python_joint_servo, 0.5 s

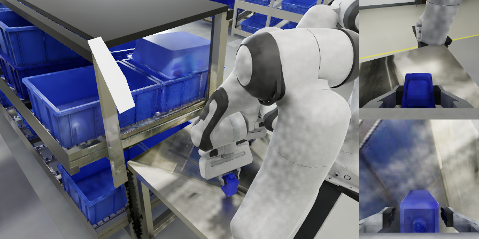R joints 16 12 17 -155 -13 166 121, 323 -61 61, 0 0 -100, -50 -87 0, 72. L joints 1 -1 -32 -159 -9 129 -141, 223 145 91, -47 16 -87, 30 95 1, 41. Camera -106 695 843, 58 -54 -61, -68 -73 0
right.servo_j([0.284, 0.206, 0.300, -2.702, -0.232, 2.890, 2.109])
right.gripper.move(0.072)
left.servo_j([0.009, -0.016, -0.559, -2.777, -0.161, 2.244, -2.467])
left.gripper.move(0.041)

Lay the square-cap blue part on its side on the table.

right.servo_j([0.284, 0.205, 0.300, -2.704, -0.232, 2.888, 2.109])
left.servo_j([0.017, -0.006, -0.563, -2.765, -0.159, 2.238, -2.468])
left.gripper.move(0.000)
